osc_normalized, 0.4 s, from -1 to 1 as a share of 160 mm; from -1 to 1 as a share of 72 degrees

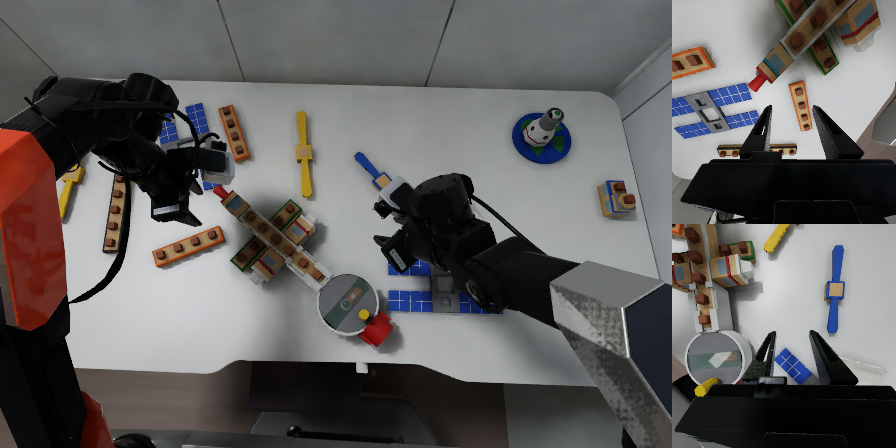R 379 -51 82, 40 44 -80, 74 -68 0, 42. L 388 270 101, -5 -20 -98, -98 -20 9, 53. Camera 178 23 690, 32 2 -95, 8 -100 0

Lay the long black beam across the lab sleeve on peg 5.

[0.270, -0.247, -0.081, -0.056, 0.051, -0.038, 0.13, 0.024, 0.406, -0.076, 0.054, 0.036, 0.415, -0.13]
